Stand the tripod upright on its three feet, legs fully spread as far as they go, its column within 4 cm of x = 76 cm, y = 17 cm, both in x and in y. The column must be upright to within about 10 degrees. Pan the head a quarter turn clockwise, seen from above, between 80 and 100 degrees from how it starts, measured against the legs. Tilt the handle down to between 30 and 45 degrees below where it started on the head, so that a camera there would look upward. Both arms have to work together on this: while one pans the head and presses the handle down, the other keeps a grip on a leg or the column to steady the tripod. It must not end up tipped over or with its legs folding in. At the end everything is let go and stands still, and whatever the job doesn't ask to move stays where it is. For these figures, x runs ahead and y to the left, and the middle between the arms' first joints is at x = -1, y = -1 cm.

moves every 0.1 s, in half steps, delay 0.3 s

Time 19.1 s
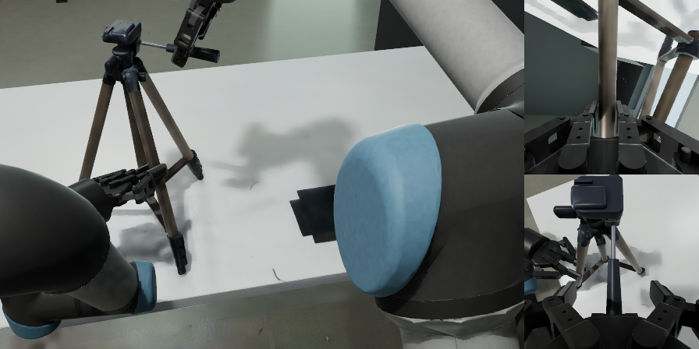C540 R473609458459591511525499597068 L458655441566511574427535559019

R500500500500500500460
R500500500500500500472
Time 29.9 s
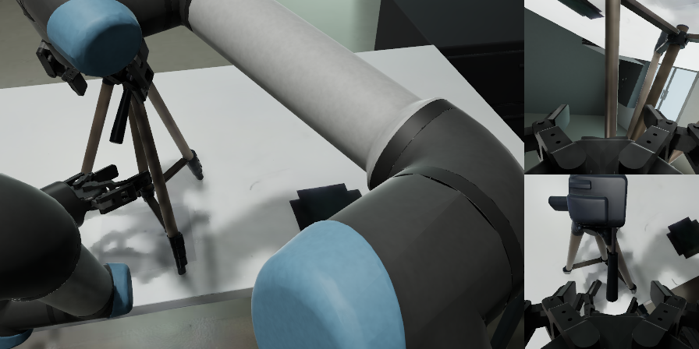C540 R449612433510590542597500476085 L450648432566511574427535559085

R500496498
R500496498
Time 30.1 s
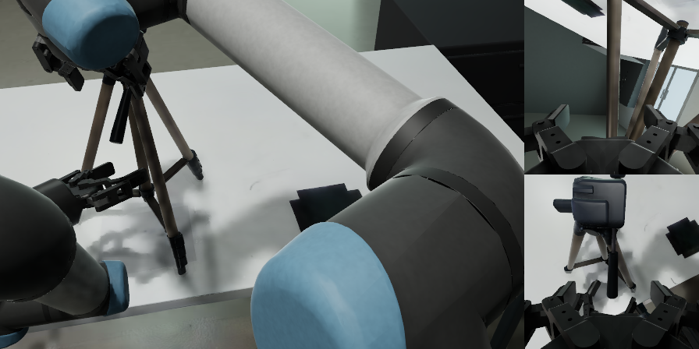C540 R448611432510590542597500476085 L450647432566511574427535559085

hold
hold
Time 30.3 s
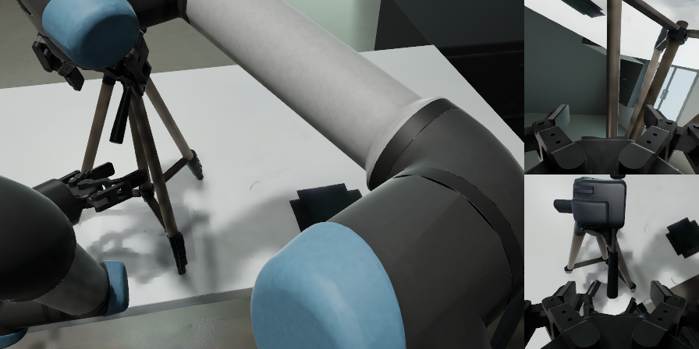C540 R448611432510590542597500476085 L450647432566511574427535559085

hold
hold
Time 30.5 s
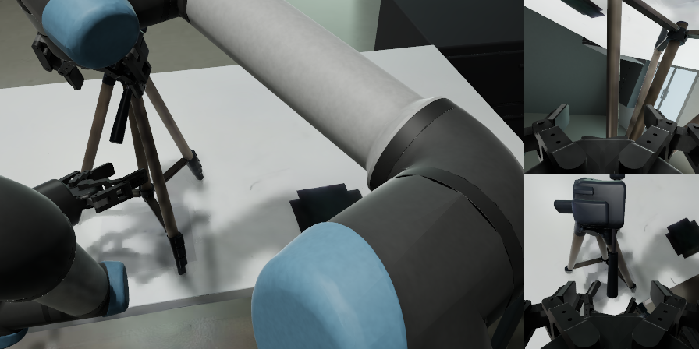C540 R448611432510590542597500476085 L450647432566511574427535559085

hold
hold
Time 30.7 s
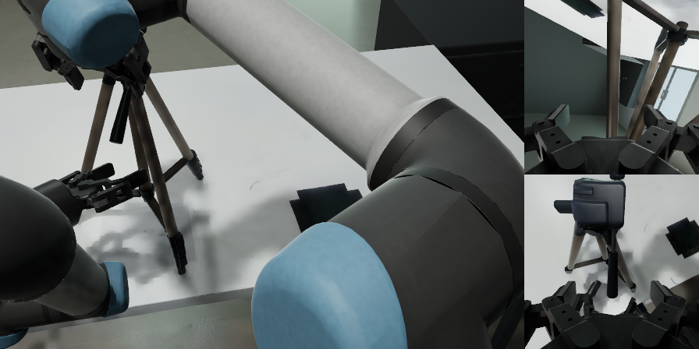C540 R448611432510590542597500476085 L450647432566511574427535559085

hold
hold
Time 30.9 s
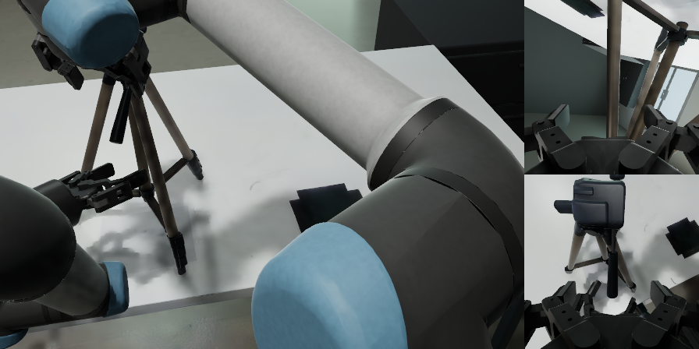C540 R448611432510590542597500476085 L450647432566511574427535559085

hold
hold
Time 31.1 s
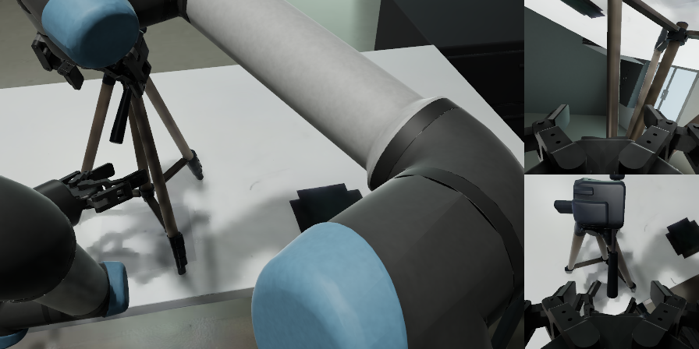C540 R448611432510590542597500476085 L450647432566511574427535559085

hold
hold
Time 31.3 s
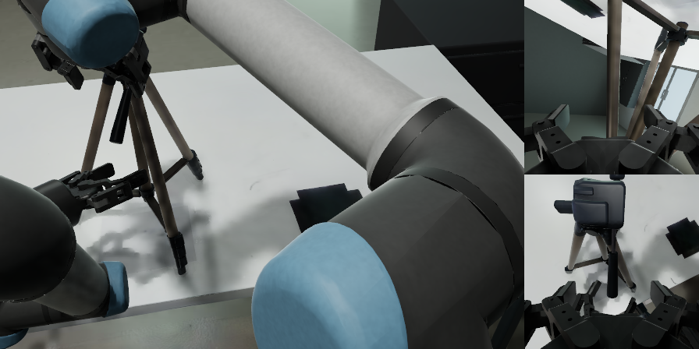C540 R448611432510590542597500476085 L450647432566511574427535559085

done
